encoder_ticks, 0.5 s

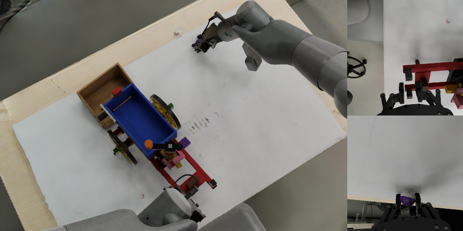R joints 65 29 -95 -30 -112 -26 -28, 631 -289 22, 45 26 -86, -50 87 0, 26. L joints -94 22 118 -121 75 -46 -23, 245 -13 126, 4 -27 -96, 99 17 -1, 21. Camera 189 64 1038, 27 -16 -95, -51 -86 0
2786,2375,964,1703,774,1749,1734,26,982,2299,3392,674,2905,1527,1782,21

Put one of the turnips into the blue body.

2792,2386,965,1682,775,1738,1740,14,982,2299,3392,674,2905,1527,1782,20
